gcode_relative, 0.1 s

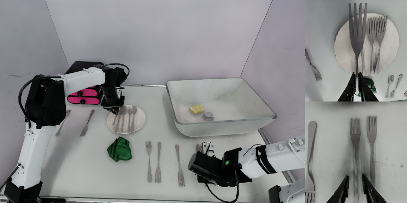R 159 -212 14, 50 0 -87, -1 -100 -1, 27. L 415 190 85, 8 -6 -99, -5 -100 5, 5. Camera -166 4 677, 75 1 -66, 3 -100 2

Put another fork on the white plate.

T1 G91 G1 X0.0 Y0.0 Z0.0 A0.0 B0.0 C0.0 S27.4
T2 G91 G1 X-1.5 Y-5.3 Z-13.4 A0.1 B0.4 C-0.2 S0.0
